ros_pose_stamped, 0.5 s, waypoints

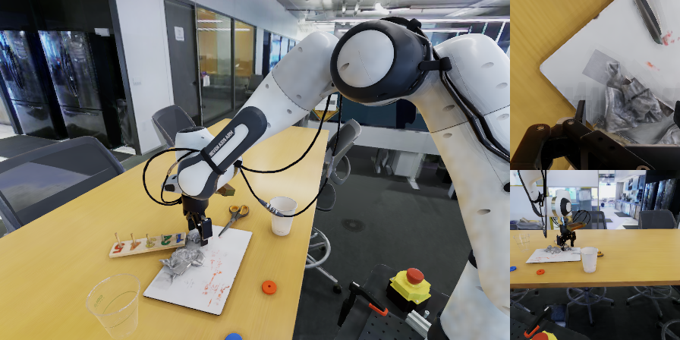R 647 99 21, 0 0 -100, -98 19 0, 84. Camera 115 451 547, 59 -68 -42, -74 -67 3
pose: {position: {x: 0.6474, y: 0.0986, z: 0.0211}, orientation: {x: -0.636, y: 0.772, z: 0.001, w: 0.002}}
gripper: {position: 0.0841}

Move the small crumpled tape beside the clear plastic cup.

pose: {position: {x: 0.6461, y: 0.0985, z: 0.0225}, orientation: {x: -0.636, y: 0.771, z: 0.000, w: -0.001}}
gripper: {position: 0.0164}
